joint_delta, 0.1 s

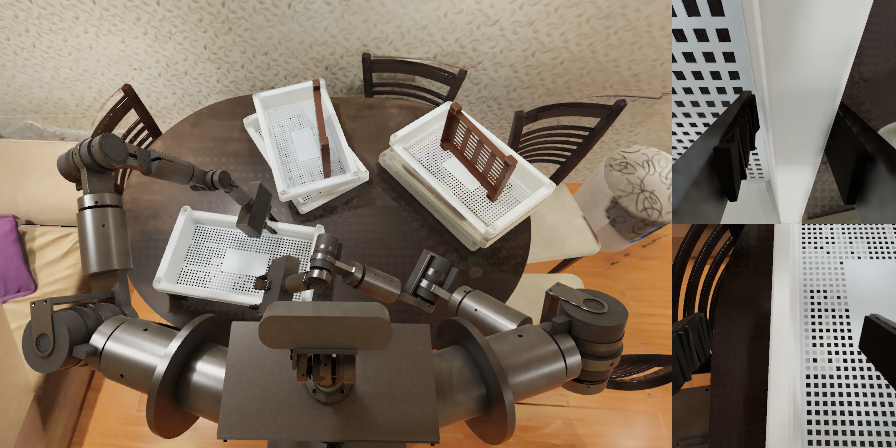R joints 142 -110 -141 -69 33 80 -3, 219 234 198, 10 66 -75, 99 -14 0, 80. L joints -23 65 80 -94 12 -21 89, 492 224 85, -5 -37 -93, 99 -16 1, 30. Camera -126 -25 1325, 45 2 -89, 2 -100 -2

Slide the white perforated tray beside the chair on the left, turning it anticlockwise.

R500500500500500500500501 L495482505499510490518470
